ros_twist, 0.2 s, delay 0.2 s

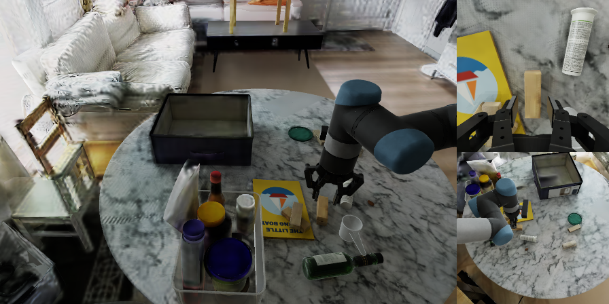R 592 -75 68, 0 0 -100, -82 -57 0, 38. Camera 359 434 613, 60 -49 -63, -63 -78 0

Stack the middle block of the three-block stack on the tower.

twist: {linear: {x: 0.004, y: 0.002, z: -0.041}, angular: {x: 0.00, y: 0.00, z: 0.00}}
gripper: {position: 0.038}
